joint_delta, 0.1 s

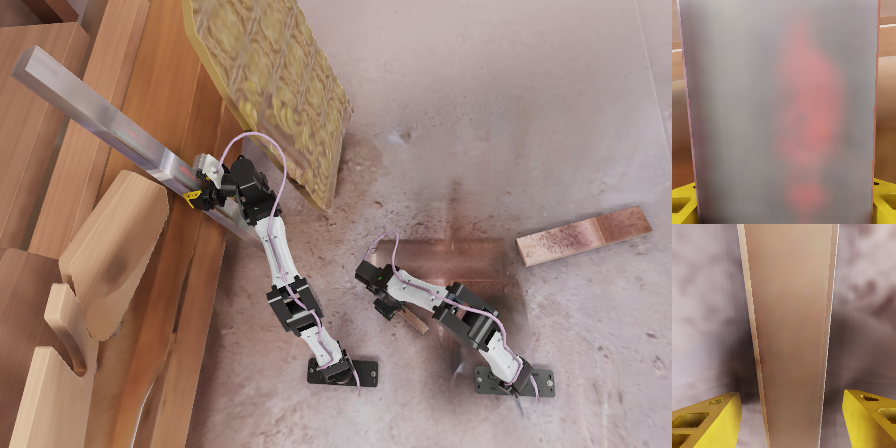R joints 57 119 81 -53 0 8, 199 84 14, -1 -2 -100, 76 -65 0, 52. L joints 25 109 103 12 -65 10, 391 572 426, 1 100 4, 100 -1 -8, 58. Camera -120 0 1420, 37 18 -91, 7 -98 -17

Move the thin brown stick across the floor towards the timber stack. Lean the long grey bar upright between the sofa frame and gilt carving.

R500500500500500500501 L504482471550510497458
